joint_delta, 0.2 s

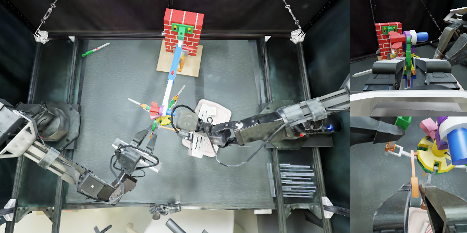R joints 16 -8 26 -40 35 57, -52 -26 216, 17 70 -69, 97 -24 0, 7. L joints -37 16 14 80 93 -122, -51 48 242, 87 -49 -12, -49 -87 0, 7. Camera -165 -10 877, 23 -1 -97, -1 -100 1

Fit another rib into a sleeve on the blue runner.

R500500500500500500493 L495507503497504490493
